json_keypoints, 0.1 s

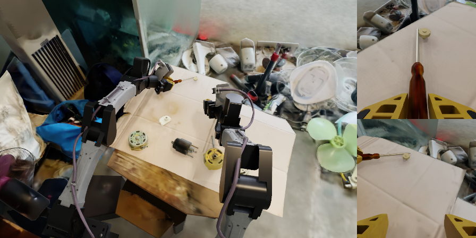R 557 -137 110, 84 34 -42, 38 -93 0, 51. L 674 78 39, 55 -70 -46, -79 -61 -2, 17. Camera 10 -113 811, 52 12 -85, 23 -97 0
{"right": {"points": [455.9, -177.6, 161.2, 543.3, -103.8, 110.4, 570.0, -169.5, 110.5]}, "left": {"points": [607.6, 161.8, 93.7, 659.0, 66.5, 38.6, 688.5, 89.3, 39.4]}}

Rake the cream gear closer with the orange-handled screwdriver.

{"right": {"points": [455.8, -177.6, 161.1, 543.3, -104.1, 110.4, 569.8, -169.2, 110.5]}, "left": {"points": [600.3, 146.2, 88.9, 643.4, 47.4, 33.8, 671.0, 64.4, 34.4]}}
